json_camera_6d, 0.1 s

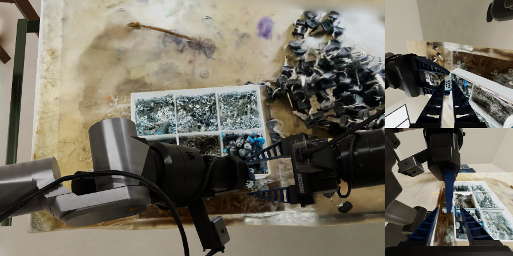R 109 89 723, -90 21 38, -9 -95 30, 53. L 97 90 723, 71 15 69, -70 28 66, 15. Camera 830, 0 -30 -95
{"right": {"position": [0.109, 0.089, 0.723], "rotation": [-0.421, -0.238, -0.875, -0.093, -0.949, 0.303], "gripper": 0.053}, "left": {"position": [0.097, 0.090, 0.723], "rotation": [0.092, 0.947, -0.306, -0.700, 0.281, 0.657], "gripper": 0.015}}

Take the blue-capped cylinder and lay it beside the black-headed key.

{"right": {"position": [0.109, 0.090, 0.723], "rotation": [-0.422, -0.239, -0.875, -0.094, -0.948, 0.305], "gripper": 0.013}, "left": {"position": [0.097, 0.090, 0.723], "rotation": [0.092, 0.948, -0.306, -0.700, 0.280, 0.657], "gripper": 0.000}}
